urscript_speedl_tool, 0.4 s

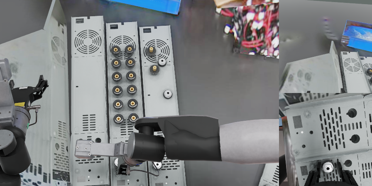R -58 1059 167, -26 96 3, 11 0 99, 36. L -294 892 344, -10 59 80, 99 -1 13, 70. Camera 1097, 0 94 33, 100 0 0

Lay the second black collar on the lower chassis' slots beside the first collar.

speedl(in_tool([-0.039, 0.117, -0.111, 0.01, 0.11, 0.05]), a=5) # right
rq_move(131) # right
speedl(in_tool([0.000, 0.000, 0.000, 0.00, 0.00, 0.00]), a=5) # left
rq_move(0) # left
